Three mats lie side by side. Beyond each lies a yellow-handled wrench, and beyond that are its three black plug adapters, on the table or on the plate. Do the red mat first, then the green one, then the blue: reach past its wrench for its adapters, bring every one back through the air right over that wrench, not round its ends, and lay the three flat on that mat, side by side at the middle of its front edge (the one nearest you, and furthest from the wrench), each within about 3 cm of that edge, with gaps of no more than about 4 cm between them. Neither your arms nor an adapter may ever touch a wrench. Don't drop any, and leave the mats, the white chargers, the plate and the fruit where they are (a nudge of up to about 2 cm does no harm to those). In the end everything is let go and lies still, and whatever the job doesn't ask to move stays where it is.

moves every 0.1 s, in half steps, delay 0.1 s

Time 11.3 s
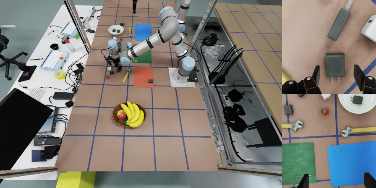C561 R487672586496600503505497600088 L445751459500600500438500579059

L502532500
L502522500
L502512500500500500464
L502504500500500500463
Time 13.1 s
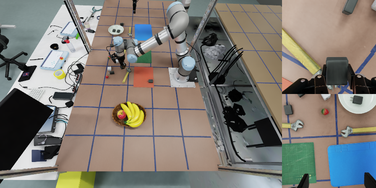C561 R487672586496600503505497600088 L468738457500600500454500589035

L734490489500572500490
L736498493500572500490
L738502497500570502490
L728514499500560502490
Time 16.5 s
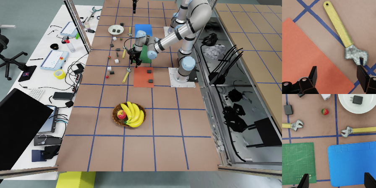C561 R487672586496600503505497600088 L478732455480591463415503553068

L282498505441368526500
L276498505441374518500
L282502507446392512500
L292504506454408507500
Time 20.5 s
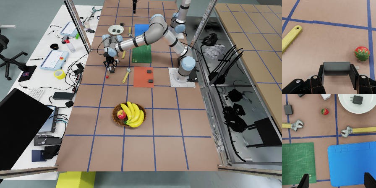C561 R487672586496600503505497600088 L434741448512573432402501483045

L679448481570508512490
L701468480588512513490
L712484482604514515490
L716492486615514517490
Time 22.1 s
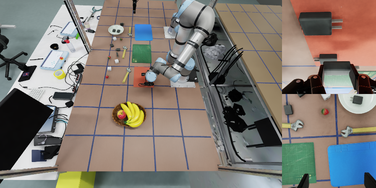C561 R487672586496600503505497600088 L528743438501572570400500501045

L534570499
L518558499
L510540500
L506526500
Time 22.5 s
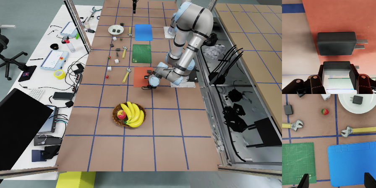C561 R487672586496600503505497600088 L531750438501571570400500501045

L502514500500500500514
L502508500500500500514
L500504500500500500514
L500504500500500500514
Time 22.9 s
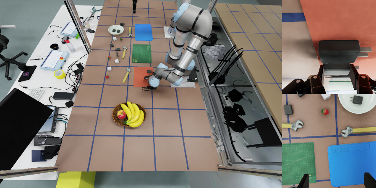C561 R487672586496600503505497600088 L531751438500571570400500501055

L500502500500500500508
hold
hold
hold
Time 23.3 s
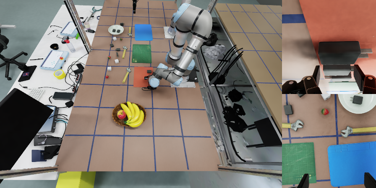C561 R487672586496600503505497600088 L531751438501571571400500501059

L500482500
L500466500
L486428512494506500500
L473396525488510500500
L438388558472524503509
L407390587456536503509
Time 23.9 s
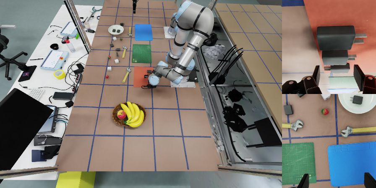C561 R487672586496600503505497600088 L528741441504574567400500506059

L379412614438550510509
L360434632424560516509
L346456643415570527500
L338472647409576535500
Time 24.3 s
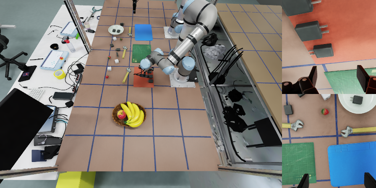C561 R487672586496600503505497600088 L513733455513591540404501530068

L336484649407580547500
L336488649408582555500
L334490651412582565500
L334490651416584573500
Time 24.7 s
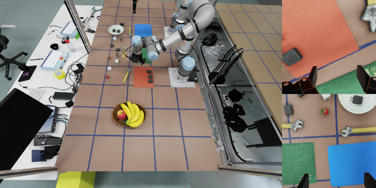C561 R487672586496600503505497600088 L494733472500600500420500560068

L333490655424582578500
L331490659430582582500
L331490661442576582500
L333490663450572580500
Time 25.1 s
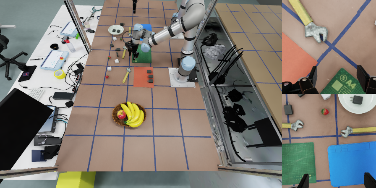C561 R487672586496600503505497600088 L476732487468592478443500582068

L343494657462560569500
L352498648472550559500
L376506628481534543500
L393512609489522528500
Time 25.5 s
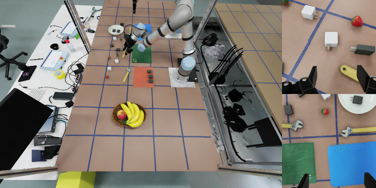C561 R487672586496600503505497600088 L457732505439576477465500594068

L420516580494512516500
L442520560498506508500
L463514537
L479510523
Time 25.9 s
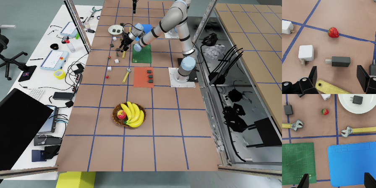C561 R487672586496600503505497600088 L448734515433571478469500595068

L488504512
L494502506
L498500504
hold
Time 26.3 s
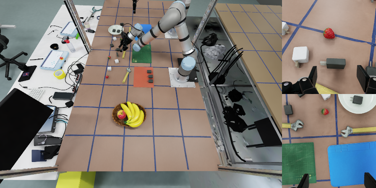C561 R487672586496600503505497600088 L446735516433571479470500595068

hold
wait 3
L492514496498504500500
L484528494
L474550491500508500500
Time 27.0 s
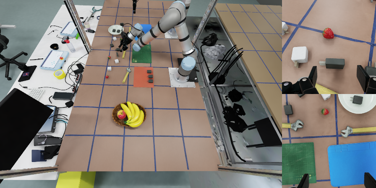C561 R487672586496600503505497600088 L446736516433571479471500596068

L464568489500510500500
L462572489500510500500
L462570489500508500500
L470558491
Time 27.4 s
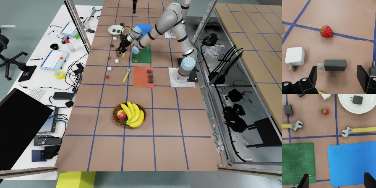C561 R487672586496600503505497600088 L442744515432571481474500597068

L476546493
L484530494
L488518496
L494508496500500500464
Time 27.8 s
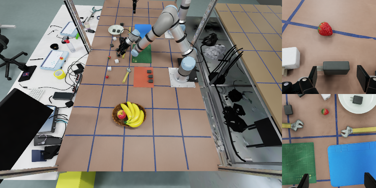C561 R487672586496600503505497600088 L439749514432571482475501597068

L496502498500500500464
L498500498500500500464
hold
L500500500500500500479
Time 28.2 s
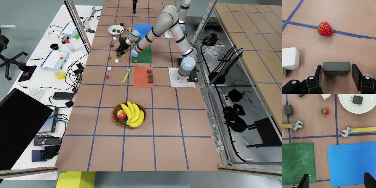C561 R487672586496600503505497600088 L439749514432571482475500597045

L500500500500500500487
L500500500500500500487
L500482500500500500487
L500466500
L520428501502494494490
L538392505506486488490
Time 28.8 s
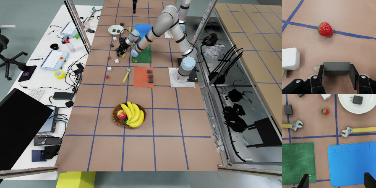C561 R487672586496600503505497600088 L439747514432571482475501597045

L592402505515466466490
L640422508522448443490
L670450501536434427490
L686470496546422417490
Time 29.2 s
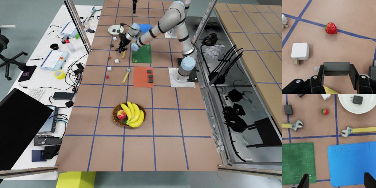C561 R487672586496600503505497600088 L450737515448582479461499592045

L686480492555416414490
L682486489564412416490
L676488489572410422490
L670488489580410426490
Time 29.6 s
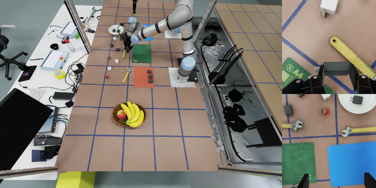C561 R487672586496600503505497600088 L474735513490599493428498570045

L670490491588410435490
L668492491592410441490
L672496491599412453490
L678500491603412461490
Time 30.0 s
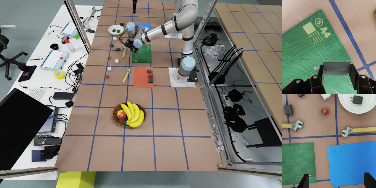C561 R487672586496600503505497600088 L492735512511596525409499542045

L678512489595420473490
L678522489585428481490
L658542489564446490490
L638560492542464495490
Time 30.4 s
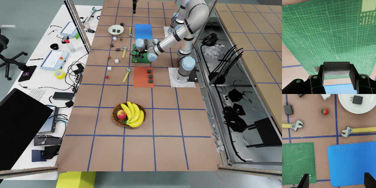C561 R487672586496600503505497600088 L513738510506578562401500510045

L600570495524478499490
L568576496512490500490
L540568499506496500490
L522558499
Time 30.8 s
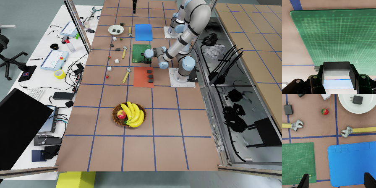C561 R487672586496600503505497600088 L524747509501571570400500501045

L512540500
L506524500
L504514500500500500514
L504508500500500500514
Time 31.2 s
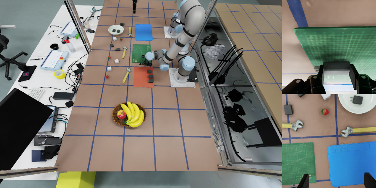C561 R487672586496600503505497600088 L525751509501571571400500501045

L504504500500500500514
L502502500500500500514
L502500502500500500508
hold
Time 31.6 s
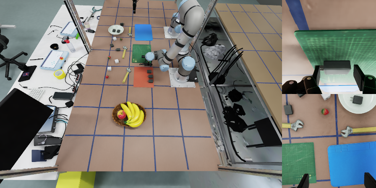C561 R487672586496600503505497600088 L525751509501571571400500501058

hold
L500484500
L500466500
L474434509496508500500
L449408518492516500500
L401408533480538503500
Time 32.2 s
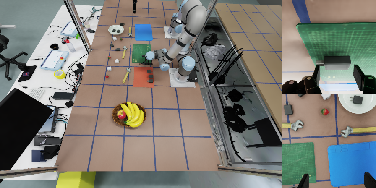C561 R487672586496600503505497600088 L524747509502571570400500503058

L361414546468560505500
L332436555456586513500
L312454562447604518500
L306472566443618528500
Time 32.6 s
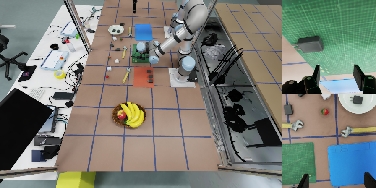C561 R487672586496600503505497600088 L504737515519582553406499534058

L302484566441626536500
L300490568445632546500
L298494568450634552500
L292498570460630555500
